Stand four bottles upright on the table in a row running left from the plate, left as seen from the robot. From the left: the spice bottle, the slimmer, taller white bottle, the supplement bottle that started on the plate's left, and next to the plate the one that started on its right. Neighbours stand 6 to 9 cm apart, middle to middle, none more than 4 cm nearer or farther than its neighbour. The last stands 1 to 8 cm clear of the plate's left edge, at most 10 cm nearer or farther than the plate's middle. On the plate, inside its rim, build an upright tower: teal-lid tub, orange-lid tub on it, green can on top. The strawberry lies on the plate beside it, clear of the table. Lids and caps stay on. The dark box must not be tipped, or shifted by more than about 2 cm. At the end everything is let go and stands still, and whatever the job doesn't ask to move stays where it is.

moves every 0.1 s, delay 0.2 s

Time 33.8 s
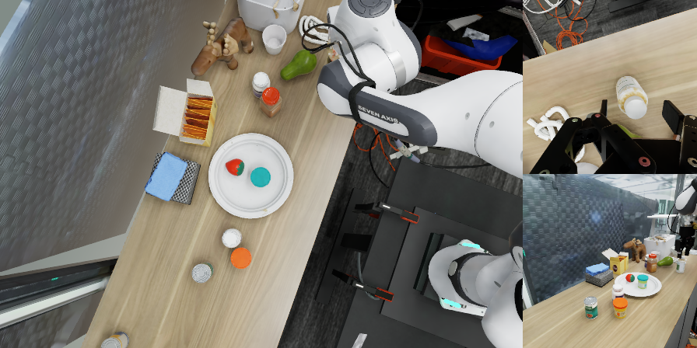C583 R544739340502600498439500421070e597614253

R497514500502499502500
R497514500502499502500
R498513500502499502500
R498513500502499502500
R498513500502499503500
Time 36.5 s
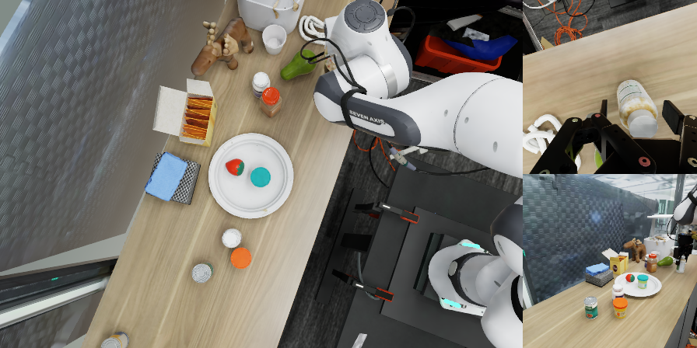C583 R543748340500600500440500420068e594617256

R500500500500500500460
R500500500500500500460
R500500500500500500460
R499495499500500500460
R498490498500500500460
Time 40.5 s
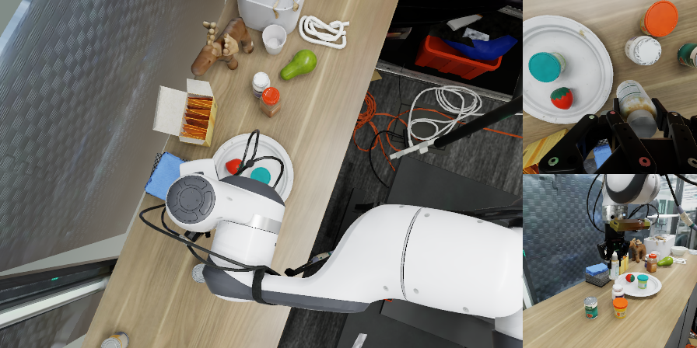C583 R470727257497600497441496419044e580617234

R461510472503503496490
R462511471503503496490
R463512471503502496490
R465514469503502496490
R468515468503502497490
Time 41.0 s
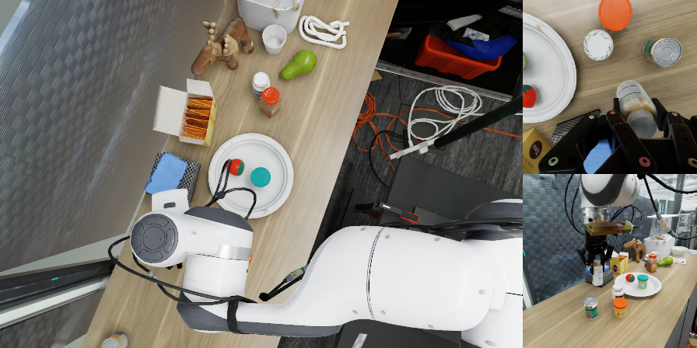C583 R458728243497600497441496419044e572622231

R470516467504503497490
R474519465504503497490
R478520465504502497490
R481521467504502497490
R485517478504502497490
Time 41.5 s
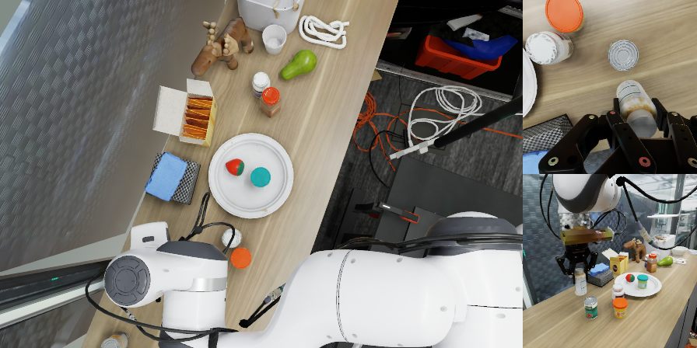C583 R449732228497600497441496419044e565629227

R488517484504503497490
R491517489504503497490
R493517491504503497490
R494516492504502497490
R494515493504502498490
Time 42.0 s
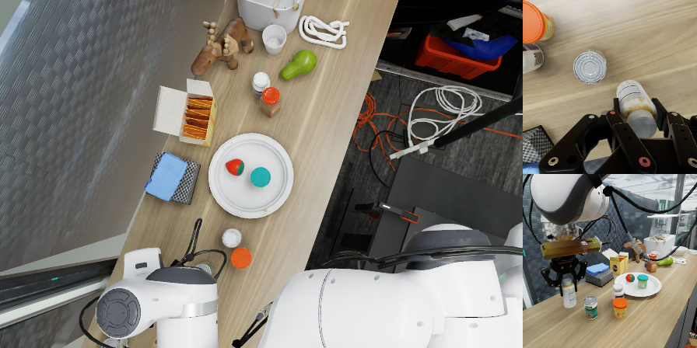C583 R445737217498600497441496419044e561633224

R494514496504502498490
R494515499504502498490
R494515500503502499490
R493516501503502499490
R493515501503502499490
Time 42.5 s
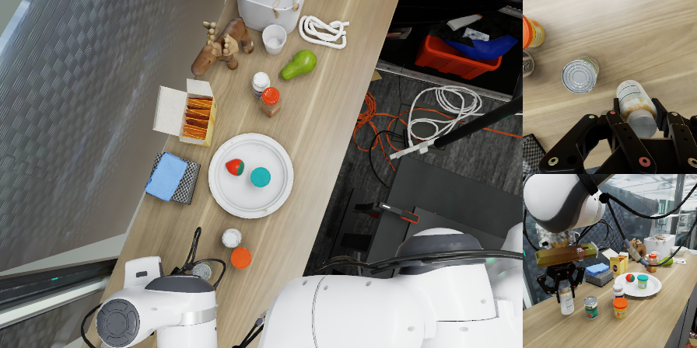C583 R446740213499600497441497419044e559635223

R492513501504502500490
R491510502504502500490
R491508502504502500490
R491508503503502500490
R491508503503502500490
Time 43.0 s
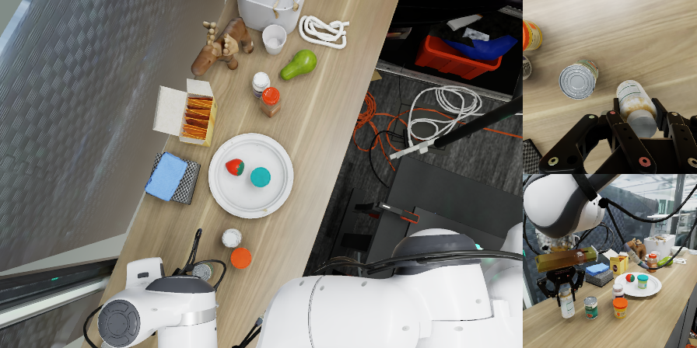C583 R446742213501600497441498419044e558636222

R493508503503502500490
R495506502
R497503501
hold
R501497502
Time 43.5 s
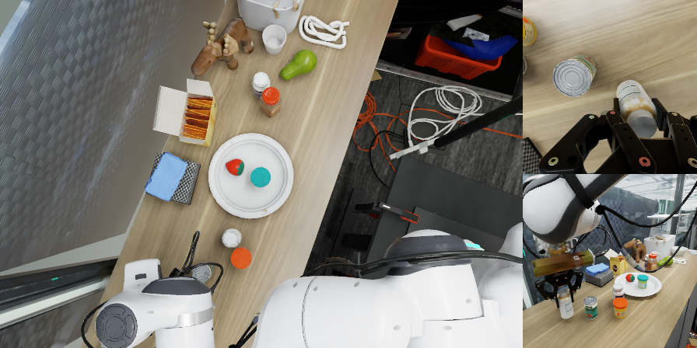C583 R444745213500600499440500420044e557638222

R502497502
R503498502
R504498501
R505499500
R504499500
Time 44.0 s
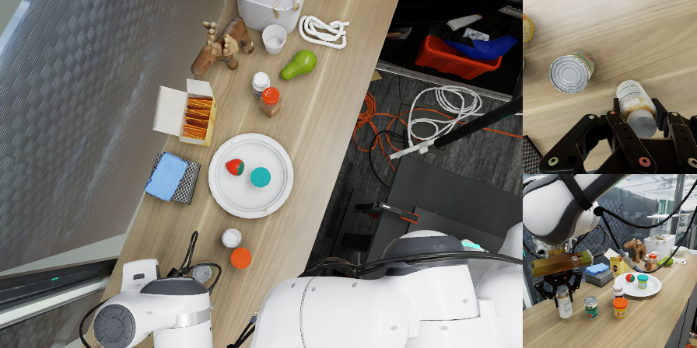C583 R443745214500600500440500420044e556639222

R504498500
R503498500
R503498500
R502498500
R502501500
R502505500
R502508500
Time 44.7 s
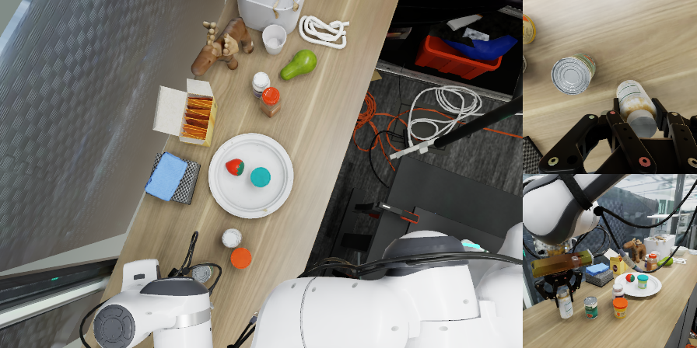C583 R443745214500600500440500420044e556639222

R502508500
R502510500
R501512499
R500511499
R499510499
R497509499
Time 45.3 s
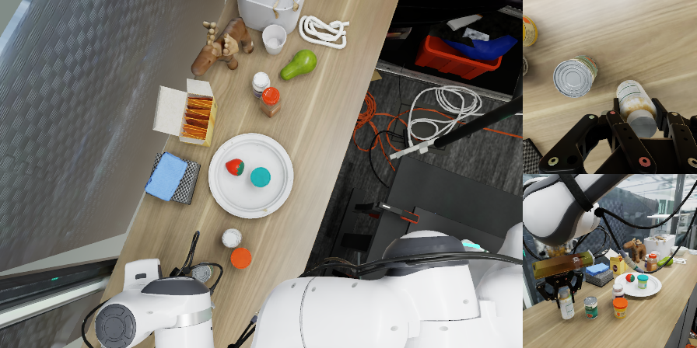C583 R444746214501600500440501420044e556639222

R497508499
R497508499
R497508499
R496507499
R495505499
R496503499
R498501500
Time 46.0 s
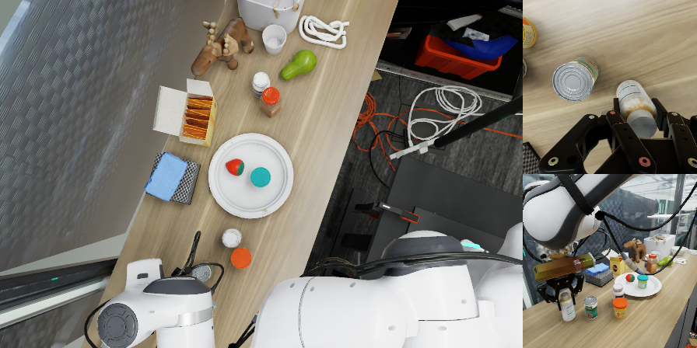C583 R445747214502600500440501420044e556639222

hold
hold
hold
hold
R500500500500500500527
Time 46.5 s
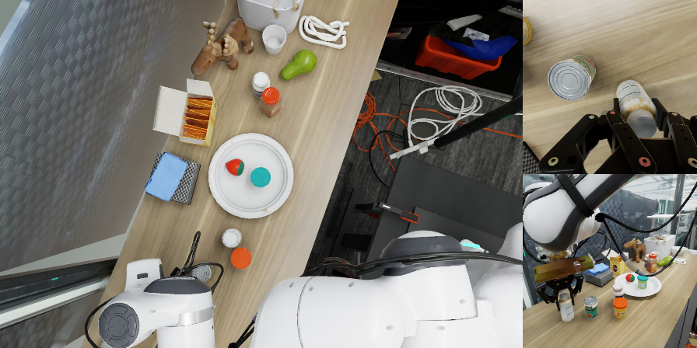C583 R444748213500600500440500420044e556640222

R500500500500500500527
R500500500500500500527
R500500500500500500520
R500494500500500500511
R500488500
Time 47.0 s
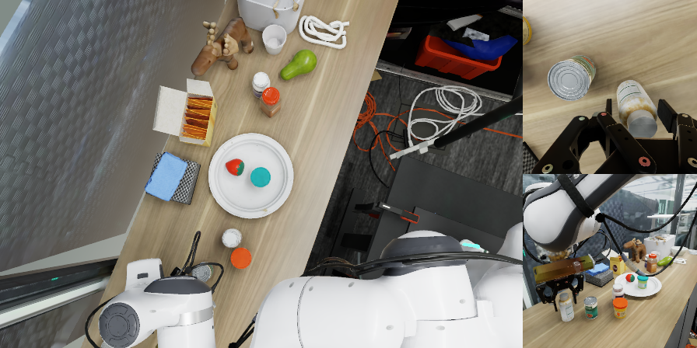C583 R444748214500600500440500420064e556640222

R501476499
R501465498
R505453497500502499500
R511446495500504498500
R523448498500506497500
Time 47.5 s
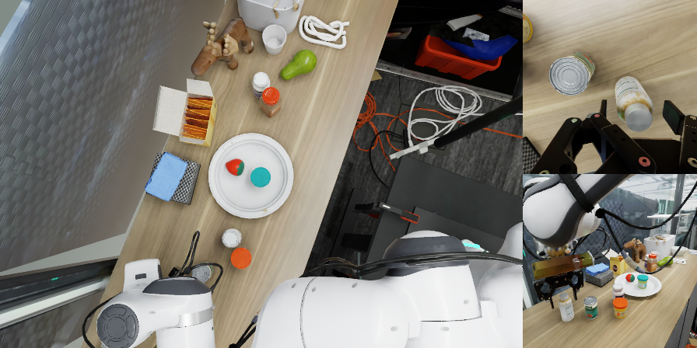C583 R443744214498600500440499420071e557638222

R533453501499507497500
R546468507499508497500
R556480513499509496500
R561490518499509497500
R560495520498509498500
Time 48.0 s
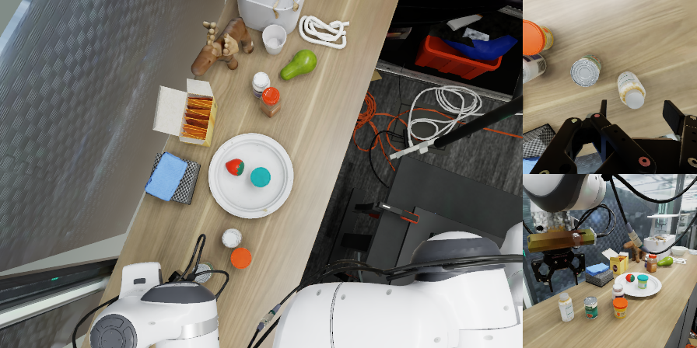C583 R448729214498600501436499423071e564629222

R558499520498509499500
R557502520498510500500
R555505520498510500500
R554507519498509500500
R549509518498508501500
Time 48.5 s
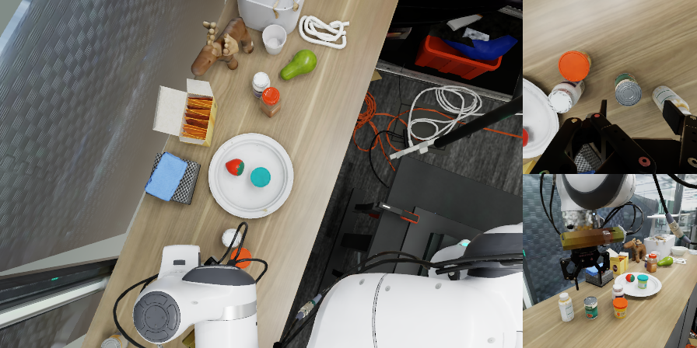C583 R465731223501600501429501430071e575619224

R543510515498507501500
R536508511499506501500
R528508508499505501500
R521506505499505501500
R516505503499504501500
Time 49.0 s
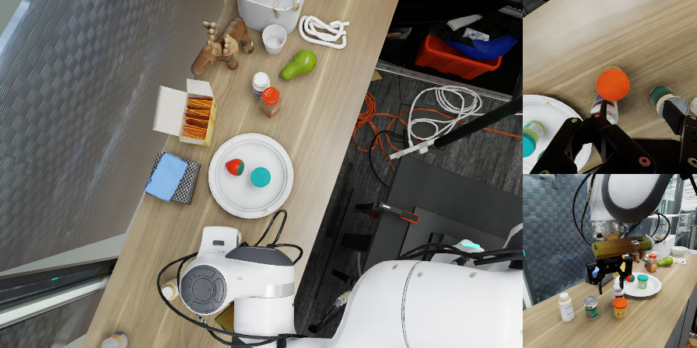C583 R480737230501600501424501435071e583614225

R512503502498504501500
R509501501498503501500
R507501501499503501500
R506501500
R505502499
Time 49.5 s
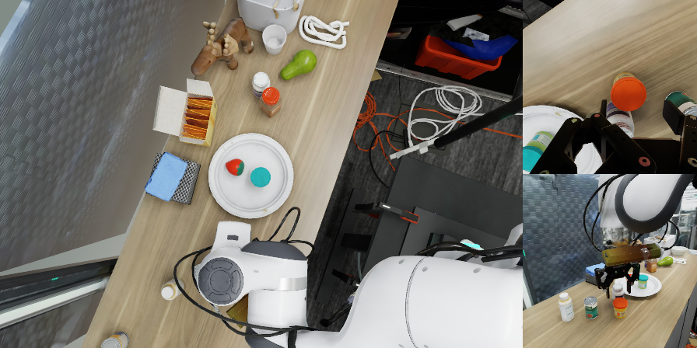C583 R484741232501600501422501437071e585613226

R504502499
R502500499
R501498499
R500497499
R500497499
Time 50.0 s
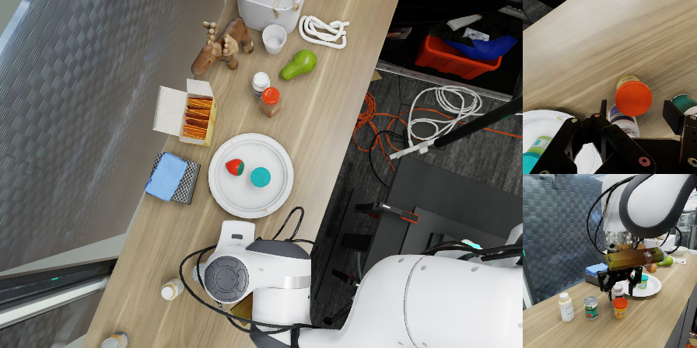C583 R486743232500600501422501438071e585613226

R500496499
R500497499
R500497498
R500497497
R500497497
R501498498
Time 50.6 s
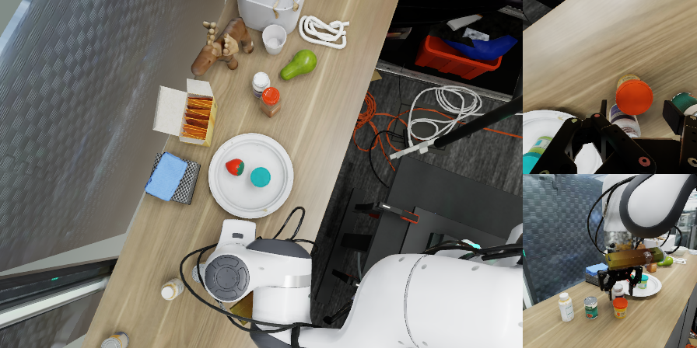C583 R486743233500600501421500439071e585613226

hold
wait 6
R500508500
R500515500
R500515500
R497518500
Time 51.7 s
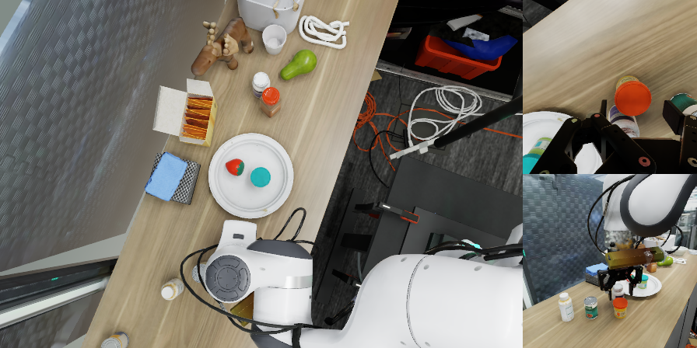C583 R486743232500600500421500439071e586613226

R495520500
R494520501
R493520501
R493516501
R493515501
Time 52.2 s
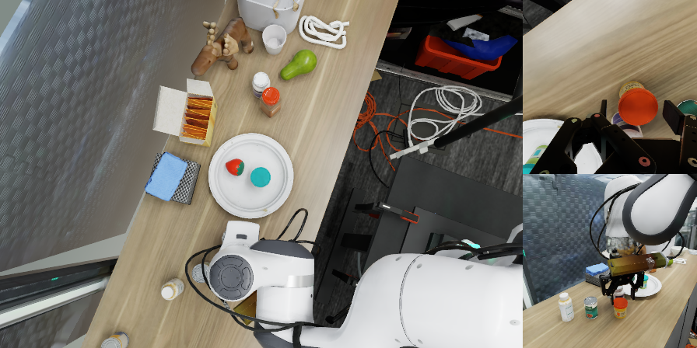C583 R488747232500600500421500439071e584613226

R493515501
R493516501
R493515501
R493513501
R493510501
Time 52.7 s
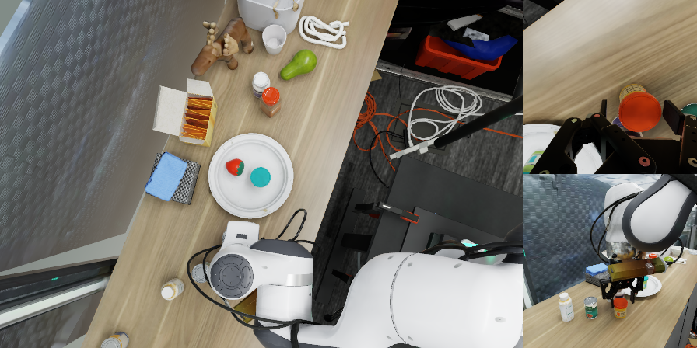C583 R487750232500600500421500439071e582614226

R493508501
R493507501
R494506501
R495505501
R496502502
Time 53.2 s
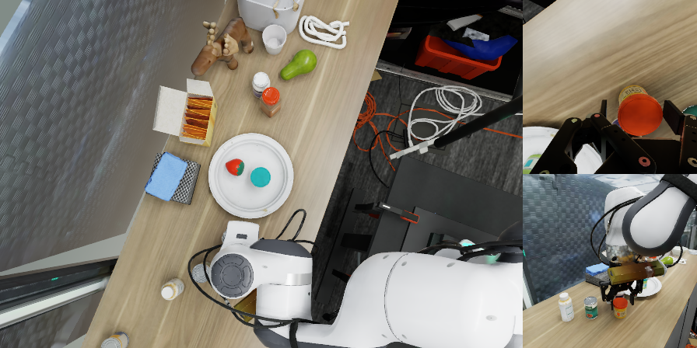C583 R487752232500600500421500439071e581615226

R496500502
R497499502
R498499501
R500499501
hold
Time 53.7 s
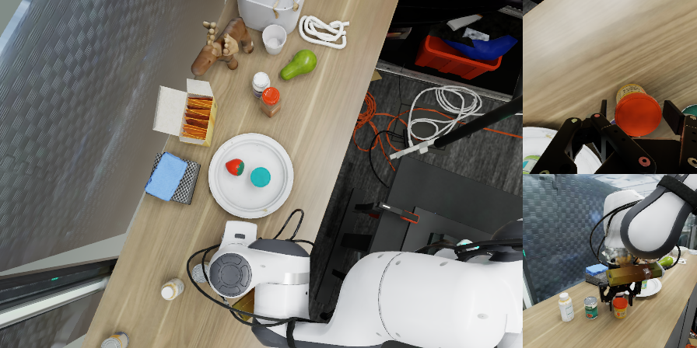C583 R486753232499600500421499439071e580616227

R502500501
R502500501
R502500501
R502500501
R502500501
R502500501
R502500500
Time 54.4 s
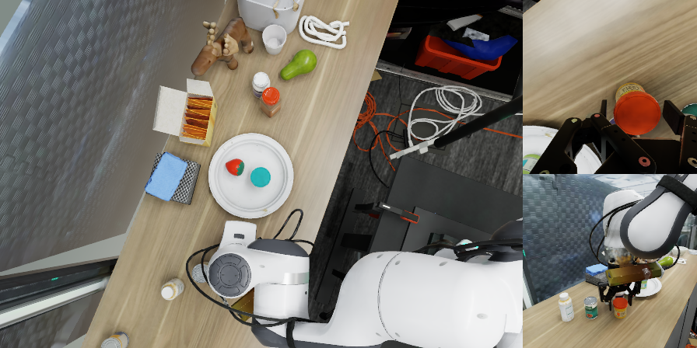C583 R485753232499600500421499439071e580616227

R502499500500500499460
R502499500500500499460
R502499500500500499460
R501499500500500499460
R501499500500500499460
R501499500500500499460
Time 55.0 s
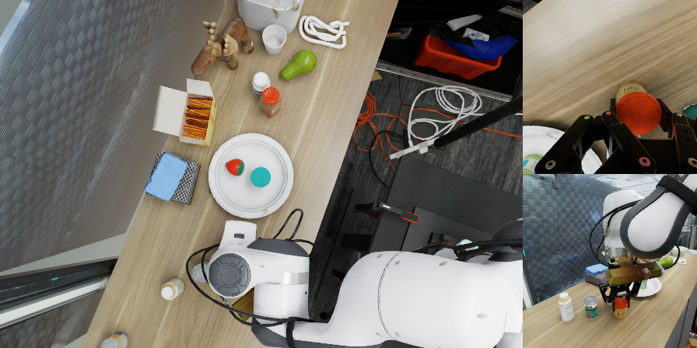C583 R486753232500600500421500439051e580616227

R501495500500500500460
R501491500
R504481501
R508472503
R516463508
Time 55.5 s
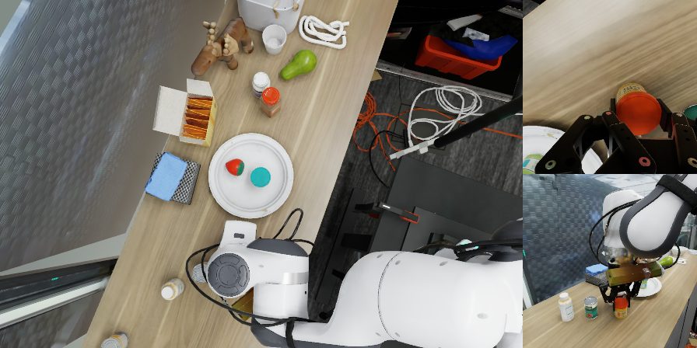C583 R486753232501600500421501439051e580616227

R525459512
R532460520
R537463525
R534468532
R529472536498497501490
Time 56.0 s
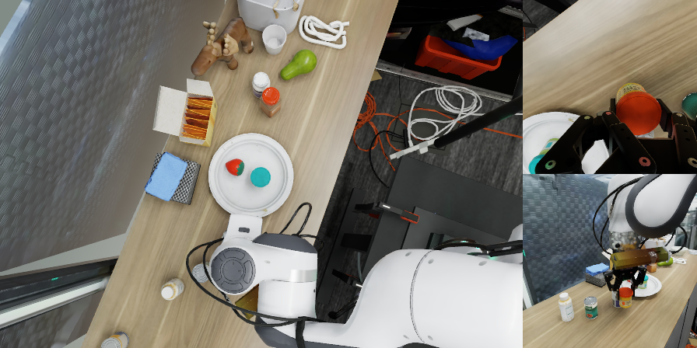C583 R490742237501600501420502440051e588612227

R521475539498497501490
R514478540498498501490
R508480540498498501490
R503481539498498501490
R499483540498498502490
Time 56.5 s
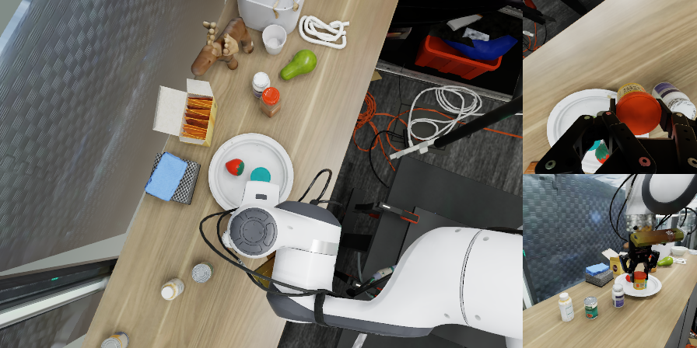C583 R498733253502600502420502440051e597608229

R496485541498498502490
R495491541497497502490
R493497537497497501490
R492501529497498501490
R490507522497498501490
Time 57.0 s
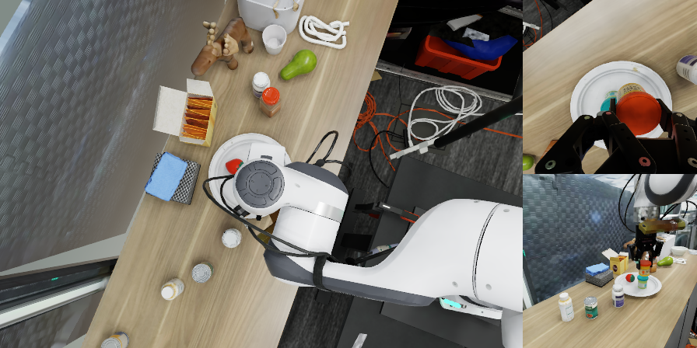C583 R500728270501600502420502440051e598608231

R490510516497498501490
R490510512497498501490
R490509511497498502490
R490507509497498502490
R490505506498498503490
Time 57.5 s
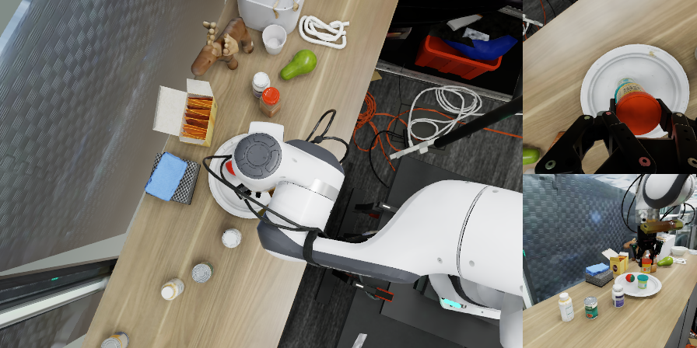C583 R500730279503600502420503440051e595609234

R490505504498498503490
R490507502498498503490
R490508502498498503490
R490509503498498504490
R490507502498499504490
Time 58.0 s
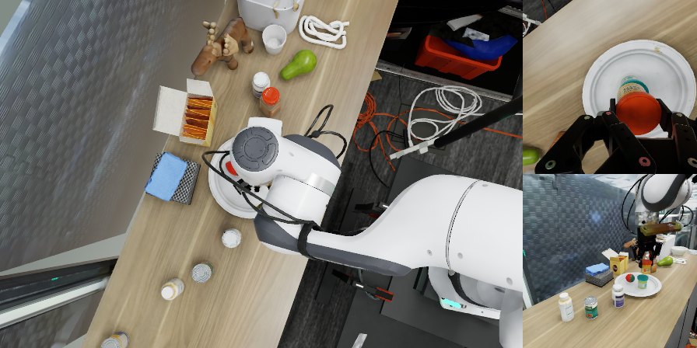C583 R500732281504600501420504440051e593610235

R489505502498499504490
R489503502498499505490
R488502501498498505490
R489501501499498505490
R489501501499498505490
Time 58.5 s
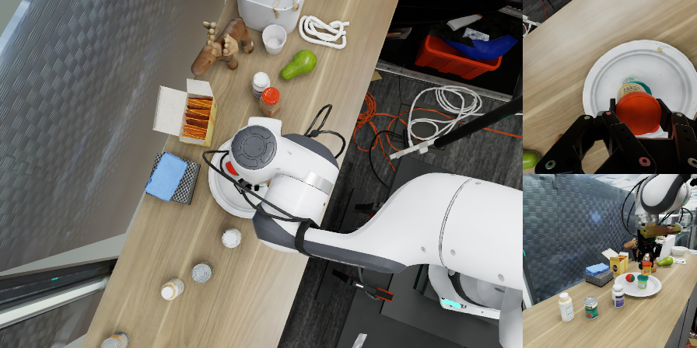C583 R500734281505600501420504440051e592611236

R491501501499499504490
R495501500
R497501500
hold
hold
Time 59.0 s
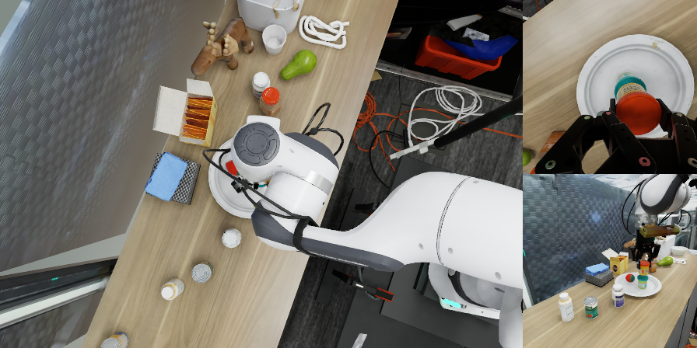C583 R498734282500600500421500439051e591611236

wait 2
R500503499
R500506499
R500509499
R500509498
R500510498
R501510498
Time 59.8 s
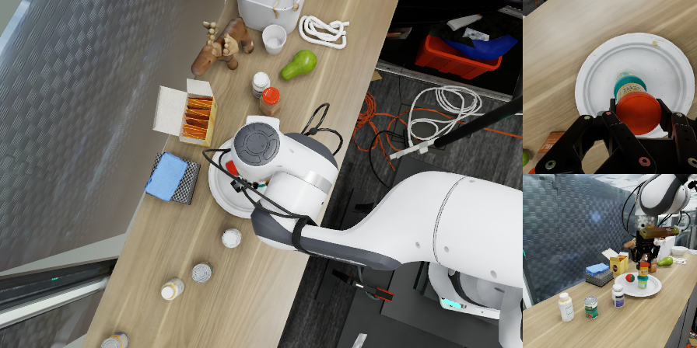C583 R497736282500600500421500439051e590612236

R501508498
R501505498
R502503498
R502501498
R502501498
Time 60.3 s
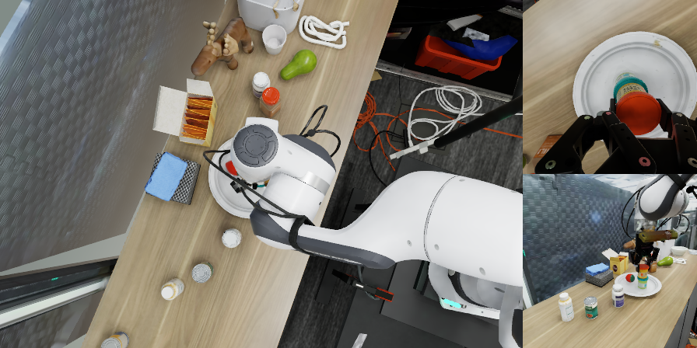C583 R497738282500600500421500439051e589612237

R502501498
R502501498
R502501498
R502501498
R502501499
R503501499
R503501499
R503501499
R503501499
R502501499500500499520
R502501499500500499521
R502501499500500499520
R501500500500500500513
R498494502
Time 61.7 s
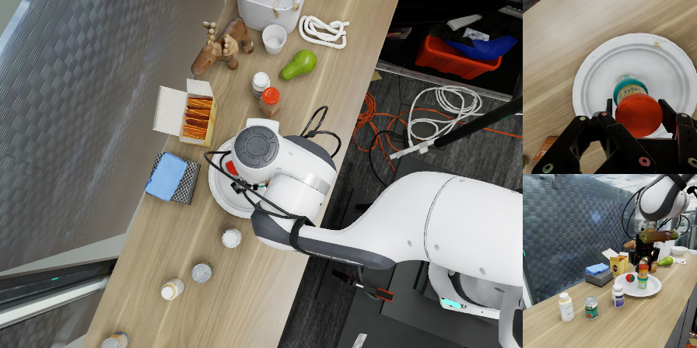C583 R498739281500600500421500439063e589612237

R497490502
R496481503
R496473503
R494463510
R493456516500499499500
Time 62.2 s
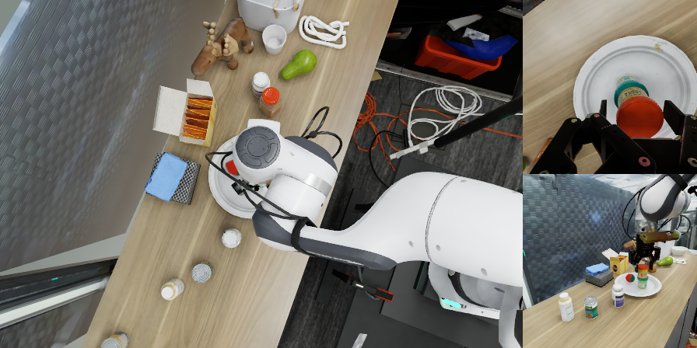C583 R498738281500600500421500439072e590612237

R495459528500498498500
R497465538500497497500
R502474546500496497500
R505481550499496497500
R507486551499496497500
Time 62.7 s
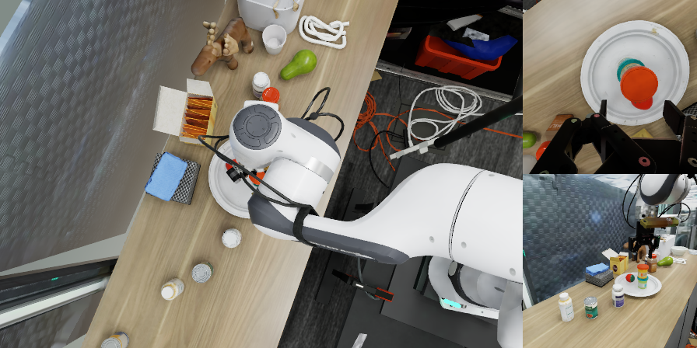C583 R496726289498600500422498437072e593611237

R506490550499496497500
R505494549499496497500
R504496549499495497500
R504499549499495497500
R504502548498496497500
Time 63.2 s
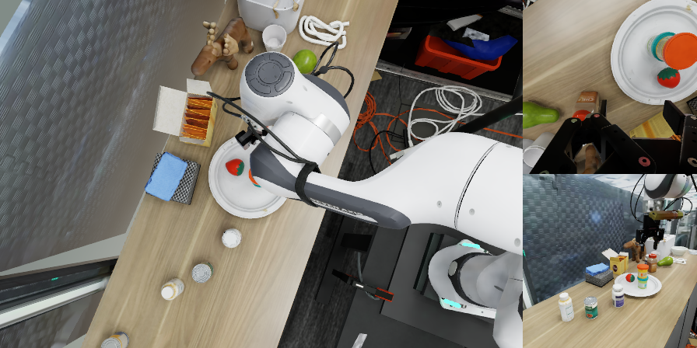C583 R500722307498600501425499434072e593612241

R501503536498497497500
R500506531498498497500
R499507527499498497500
R499507525499498497500
R499506522499498497500
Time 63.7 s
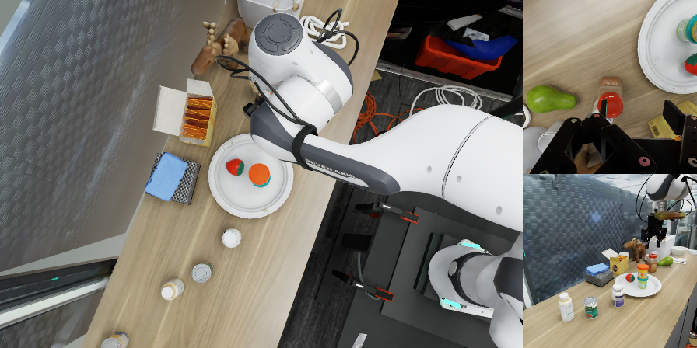C583 R503723321498600501427499431072e589615246

R498506518499498497500
R498507515499499498500
R498506512
R498506512
R497505512
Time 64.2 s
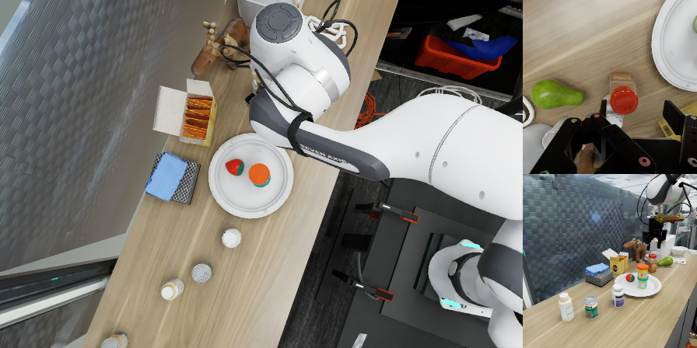C583 R505726327499600501428500430072e587617250

R496506511
R495507510
R495505509
R494503508
R494500508
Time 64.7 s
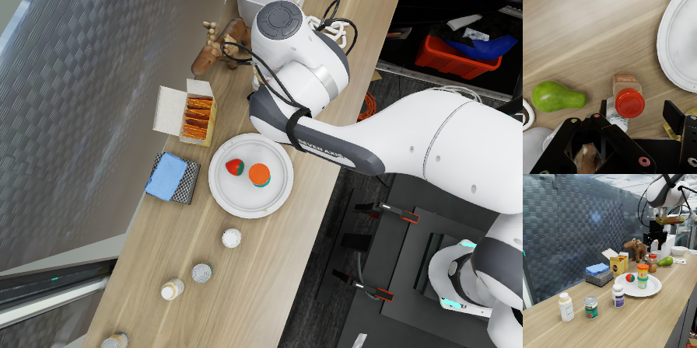C583 R505729328500600500428500430072e586618251

R494499508
R494499508
R494499508
R495499507
R496500504
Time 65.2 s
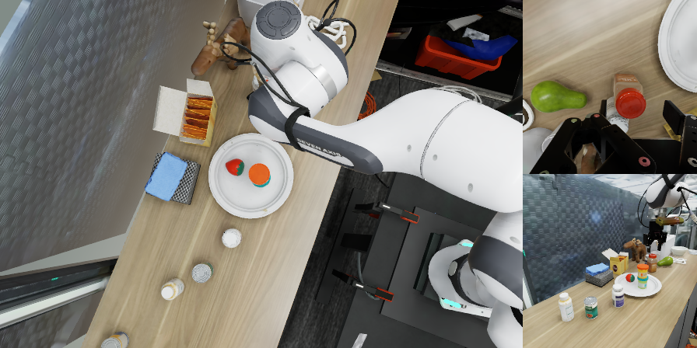C583 R505730329500600500428500430072e585619251

R498500501
hold
R501499497
R502499497
R503499497
